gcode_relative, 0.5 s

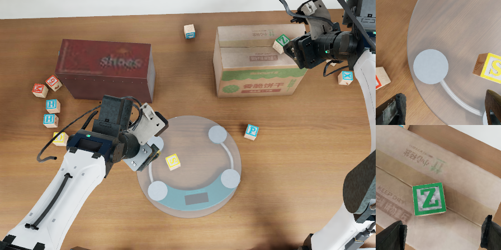R 490 -247 216, 55 34 -76, 49 -87 -3, 61. L 285 124 105, 29 -32 -90, -73 -68 1, 62. Camera 34 30 895, 36 -1 -93, -4 -100 0

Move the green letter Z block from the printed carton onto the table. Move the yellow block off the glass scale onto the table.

T1 G91 G1 X0.0 Y0.8 Z-1.5 A0.5 B0.0 C0.2 S62.3
T2 G91 G1 X-27.6 Y-31.3 Z-33.6 A3.2 B5.0 C-14.5 S61.9
